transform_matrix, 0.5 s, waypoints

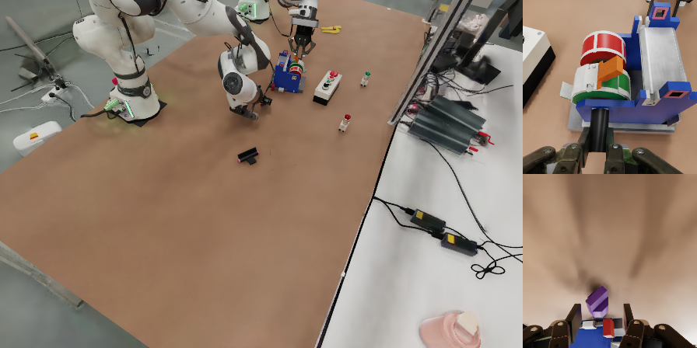R 422 -228 35, -3 71 -70, -100 -3 1, 50. L 459 73 89, 16 -55 -82, -95 -30 2, 20. Camera 859 -1163 863, -24 55 -80, 88 47 6
right matrix: 0.020 -0.999 -0.028 0.422 -0.701 -0.034 0.712 -0.228 -0.713 0.005 -0.701 0.035; gripper: 0.050
left matrix: 0.258 -0.953 0.156 0.459 -0.782 -0.302 -0.546 0.073 0.568 0.019 -0.823 0.089; gripper: 0.020

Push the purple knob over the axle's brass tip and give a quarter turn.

right matrix: 0.020 -1.000 -0.017 0.428 -0.697 -0.026 0.716 -0.212 -0.716 -0.002 -0.698 0.018
left matrix: 0.259 -0.953 0.157 0.459 -0.782 -0.302 -0.545 0.073 0.567 0.018 -0.824 0.089; gripper: 0.000
